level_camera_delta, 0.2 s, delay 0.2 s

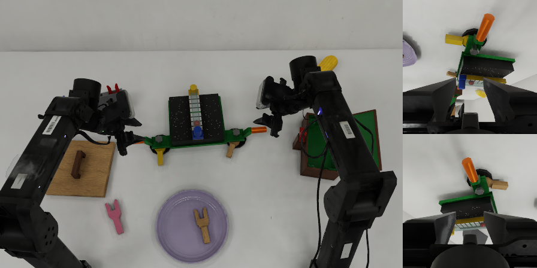R 146 744 454, -56 80 19, -25 6 -97, 43. L -186 744 403, 60 77 21, -31 -1 95, 43. Camera 885, -2 88 47, 100 2 0

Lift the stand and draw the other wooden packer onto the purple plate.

R539557502499462501501 L617493487501454498501
